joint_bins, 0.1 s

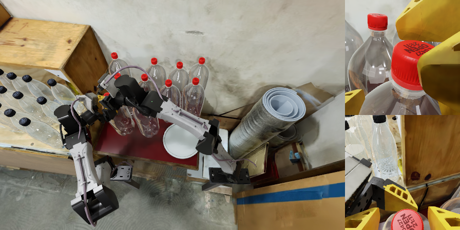R joints 67 130 142 -32 0 -1, 254 278 356, 37 87 -34, 92 -39 0, 45. L joints 30 42 34 -6 67 5, 258 284 294, 80 -60 -10, -58 -80 13, 72. Camera -145 -4 913, 49 0 -87, 2 -100 1

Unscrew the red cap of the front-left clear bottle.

129 127 124 130 129 128 126 128 128 128 128 128 128 188
